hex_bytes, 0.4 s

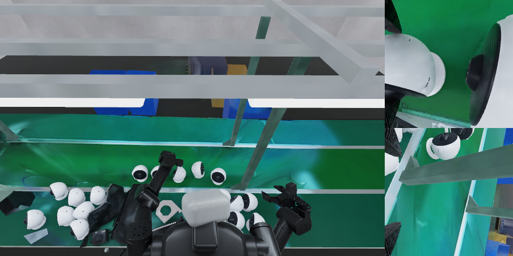R 482 1093 507, -33 58 75, 92 2 39, 92. L -248 1245 712, -34 94 5, -1 5 -100, 90. Camera 1314, 0 73 69, 100 -1 0

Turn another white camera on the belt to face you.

8008008008008008000008087EF7F880F7FC8003DD
